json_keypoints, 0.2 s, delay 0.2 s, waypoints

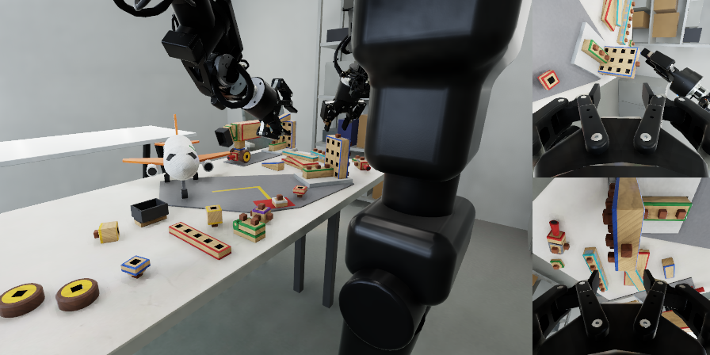R 316 -292 167, 41 -27 -87, 53 85 -1, 62. L 309 -29 210, 1 -89 -45, 0 -45 89, 57. Camera -131 587 296, 62 -73 -29, -77 -64 0
{"right": {"points": [266.6, -260.1, 271.6, 294.0, -326.9, 167.4, 337.3, -257.3, 166.4]}, "left": {"points": [308.3, 78.4, 263.5, 309.3, -46.3, 244.3, 309.4, -11.5, 175.1]}}

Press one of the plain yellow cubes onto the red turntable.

{"right": {"points": [267.5, -260.0, 271.8, 294.2, -327.7, 167.7, 338.7, -257.1, 166.6]}, "left": {"points": [299.9, 71.9, 243.0, 321.2, -51.0, 225.4, 299.1, -21.1, 158.0]}}
